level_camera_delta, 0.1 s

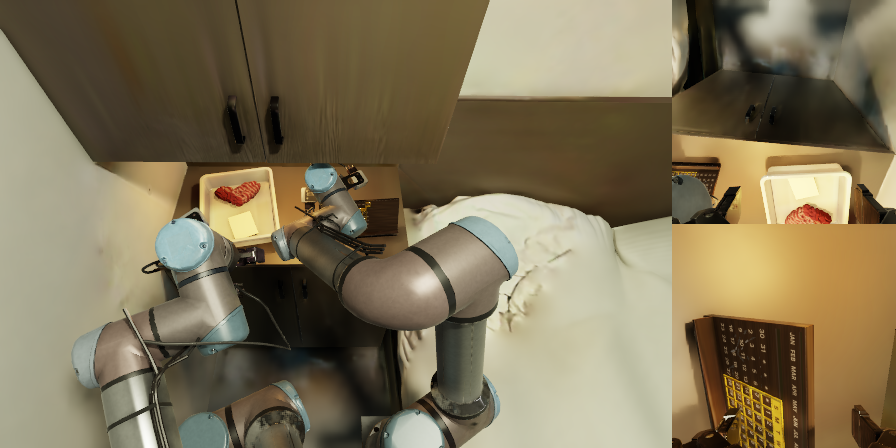R 41 976 748, 22 89 40, -3 -41 91, 88. L -212 751 421, -2 90 43, -99 3 -11, 88. Camera 1088, 1 82 57, 100 -2 0

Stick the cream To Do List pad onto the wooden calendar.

R492486486522503543500 L481583560494493497500
